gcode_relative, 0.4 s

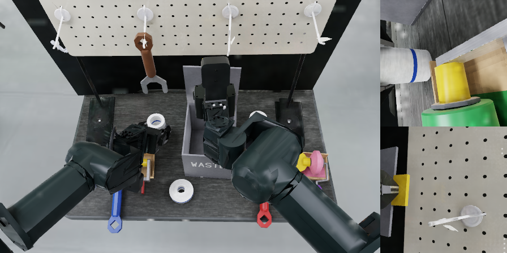R 625 -15 303, 97 3 -25, 4 -100 1, 0. L 627 143 66, 73 -22 -65, 29 96 1, 50. Camera 145 -1 865, 52 5 -85, 1 -100 -5

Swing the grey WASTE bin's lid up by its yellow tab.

T1 G91 G1 X-0.2 Y0.3 Z-0.4
T2 G91 G1 X0.0 Y0.0 Z0.0 A0.0 B0.0 C0.0 S73.3
